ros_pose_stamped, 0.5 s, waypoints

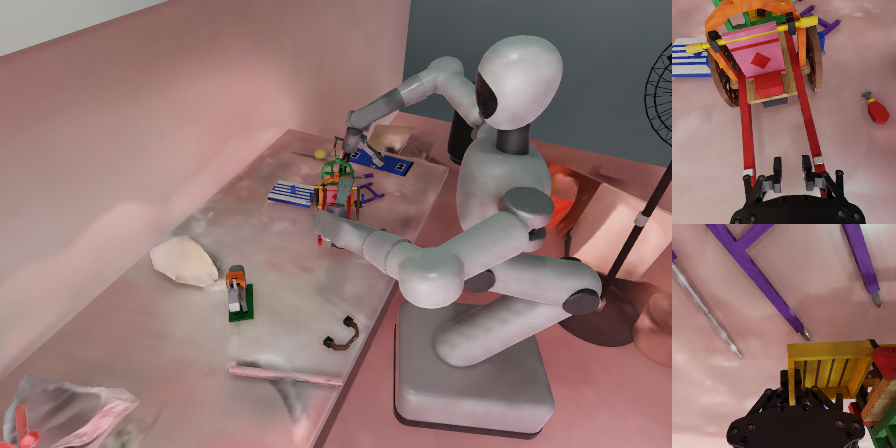R 486 -358 70, 26 0 -97, -5 100 -2, 5. L 453 -13 121, 3 -73 -68, -99 5 -10, 22. Camera 349 975 1016, 8 -74 -66, -99 -11 0
right_pose: {position: {x: 0.4862, y: -0.3583, z: 0.0701}, orientation: {x: -0.028, y: 0.991, z: -0.006, w: 0.131}}
right_gripper: {position: 0.0048}
left_pose: {position: {x: 0.4526, y: -0.0128, z: 0.1209}, orientation: {x: 0.617, y: -0.679, z: 0.306, w: 0.253}}
left_gripper: {position: 0.0223}

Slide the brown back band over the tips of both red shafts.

right_pose: {position: {x: 0.4862, y: -0.3584, z: 0.0701}, orientation: {x: -0.028, y: 0.991, z: -0.006, w: 0.131}}
right_gripper: {position: 0.0000}
left_pose: {position: {x: 0.4096, y: 0.1820, z: 0.0875}, orientation: {x: 0.554, y: -0.814, z: 0.146, w: 0.093}}
left_gripper: {position: 0.0211}
